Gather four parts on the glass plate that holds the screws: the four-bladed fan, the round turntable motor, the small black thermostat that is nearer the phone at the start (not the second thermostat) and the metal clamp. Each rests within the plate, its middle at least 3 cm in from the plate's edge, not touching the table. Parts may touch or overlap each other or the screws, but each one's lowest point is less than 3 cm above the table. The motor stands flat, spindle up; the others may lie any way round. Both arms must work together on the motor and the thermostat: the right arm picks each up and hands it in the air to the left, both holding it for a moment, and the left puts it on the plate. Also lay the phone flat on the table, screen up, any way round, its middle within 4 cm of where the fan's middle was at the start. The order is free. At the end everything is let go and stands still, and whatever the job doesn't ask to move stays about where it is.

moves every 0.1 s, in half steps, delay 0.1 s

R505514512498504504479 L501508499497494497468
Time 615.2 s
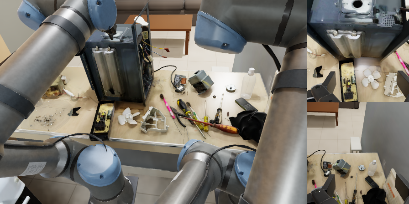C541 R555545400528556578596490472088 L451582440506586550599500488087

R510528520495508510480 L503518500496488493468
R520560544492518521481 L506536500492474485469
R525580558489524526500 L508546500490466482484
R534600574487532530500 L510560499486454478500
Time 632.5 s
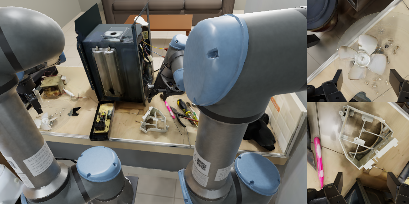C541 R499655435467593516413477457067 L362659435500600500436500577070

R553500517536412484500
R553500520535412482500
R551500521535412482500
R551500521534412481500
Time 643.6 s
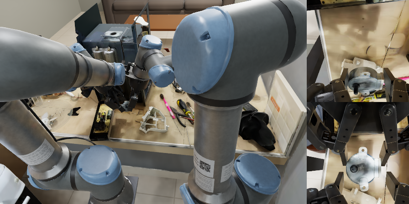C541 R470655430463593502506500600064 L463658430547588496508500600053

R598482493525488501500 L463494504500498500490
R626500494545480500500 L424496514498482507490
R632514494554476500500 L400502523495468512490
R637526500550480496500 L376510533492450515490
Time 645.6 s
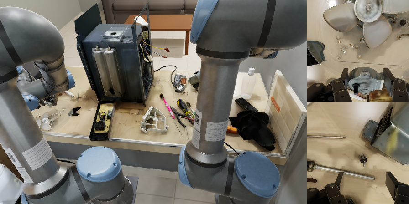C541 R575667469500600501512499599064 L362671457497591542400497498053

R504514502 L441552515510472496490
R500504497 L476546506504490499490
L490536504
L499518501
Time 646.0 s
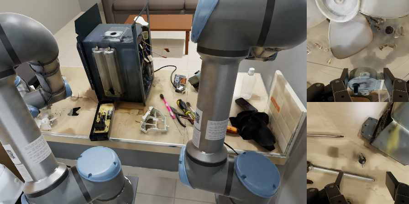C541 R576670469500600501512499599064 L352680460492588546402500482053

L499510501
hold
hold
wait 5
R499518499500502500466 L500498500500500500514
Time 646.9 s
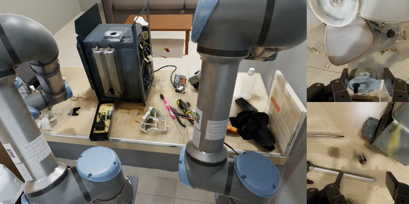C541 R576670469500600500512500599064 L352682460492588546402500482053

R496536498500504500466 L500498500500500500510
R497558500500504500468 L500480500500500500510
R497564500500504500483 L500464500500500500506
R497556500 L499432501
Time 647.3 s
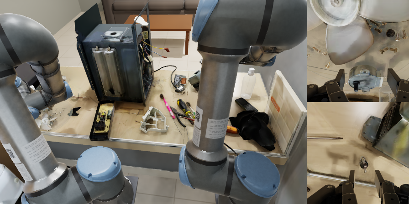C541 R575677469500600500514500599031 L352680460492588546402500482064

R497540500 L499416501
R499520501 L499418501
R499508501 L499438499
L499468499
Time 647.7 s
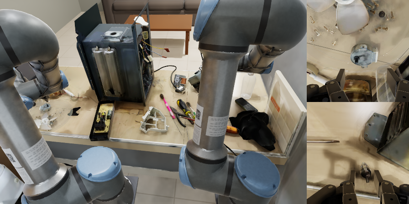C541 R575684469500600500515500599030 L352667460492588546402500482063

L499484499
hold
hold
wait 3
R500500500500500500470
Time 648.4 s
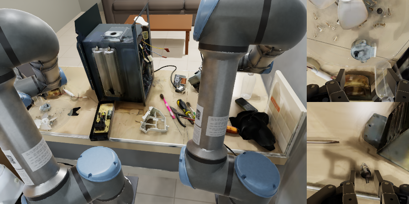C541 R575684469500600500515500599030 L352664460492588546402500482063

R500500500500500500470
R500500500500500500472
R500500500500500500485
R500500500500500500485
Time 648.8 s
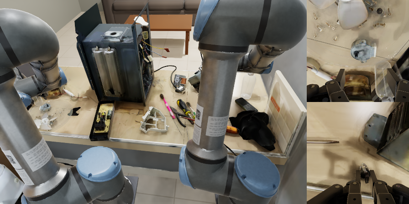C541 R575684469500600500515500599015 L352664460492588546402500482063

R500500500500500500485
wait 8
R500482500
R500466500
R501432501
R501414501
R501418501
